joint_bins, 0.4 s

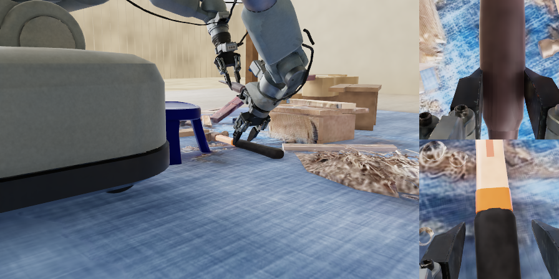R joints -45 67 -14 59 -6 -2 -45, 416 -50 22, 14 62 -77, 98 -21 1, 50. L joints 10 -63 36 -52 9 -13 68, 543 101 173, -6 -44 -90, -89 43 -15, 26. Camera -425 -827 245, 66 72 -19, 74 -68 0

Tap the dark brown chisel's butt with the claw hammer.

131 133 124 130 122 111 130 128 128 128 128 128 128 128 128 0
